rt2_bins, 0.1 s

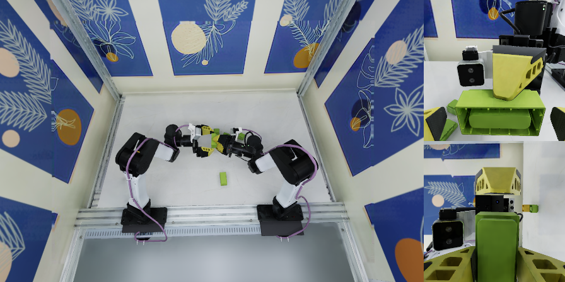R 298 -18 164, 36 93 -1, -3 0 -100, 31. L 304 -10 163, -2 -100 0, -100 2 1, 93. Camera -167 -5 965, 51 0 -86, -2 -100 -1

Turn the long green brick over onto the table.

0 128 128 128 128 128 128 255 128 128 128 128 128 128 11
